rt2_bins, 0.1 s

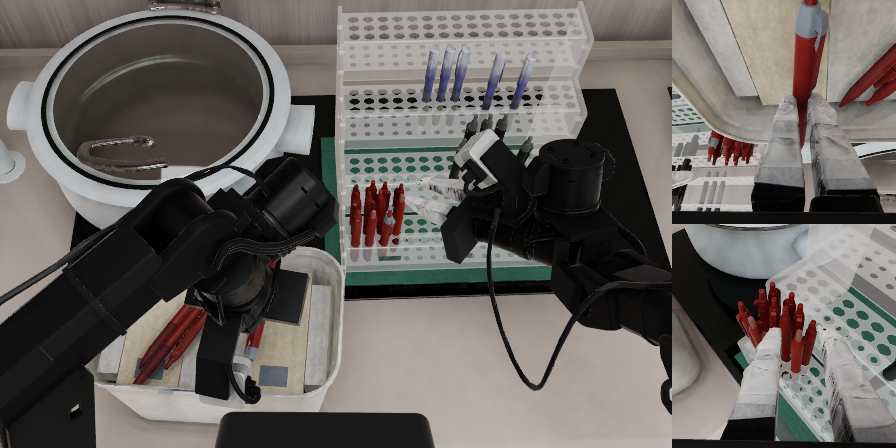R 447 -107 178, 57 74 -36, 78 -62 -3, 27. L 309 61 177, 24 -9 -97, 19 98 -5, 8. Camera -1 -4 854, 52 -1 -86, 0 -100 2

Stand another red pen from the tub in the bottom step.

0 125 127 133 129 126 127 169 129 126 134 116 128 151 255
